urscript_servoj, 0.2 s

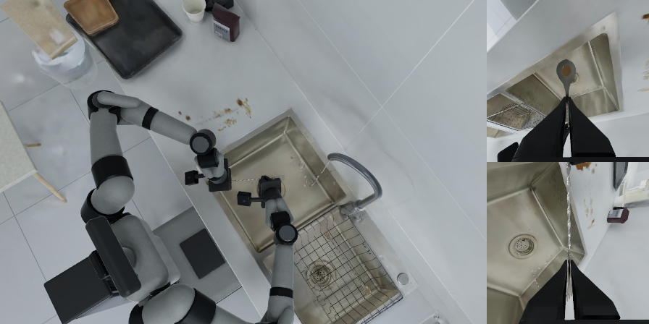R joints -46 46 -62 -108 -33 -18 -31, 432 42 280, 21 71 -67, 32 60 73, 6. L joints -47 66 -54 -135 -58 -58 -59, 317 104 290, 18 -10 -98, 47 88 0, 4. Camera 223 -163 1567, 14 22 -97, 85 -53 0
servoj([-0.7981, 0.7984, -1.0773, -1.8808, -0.5684, -0.3122, -0.5369]) # right
rq_move(238) # right
servoj([-0.8288, 1.1506, -0.9416, -2.3600, -1.0089, -1.0103, -1.0333]) # left
rq_move(244) # left

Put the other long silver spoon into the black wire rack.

servoj([-0.8007, 0.7956, -1.0766, -1.8766, -0.5612, -0.3164, -0.5425]) # right
rq_move(255) # right
rq_move(179) # left
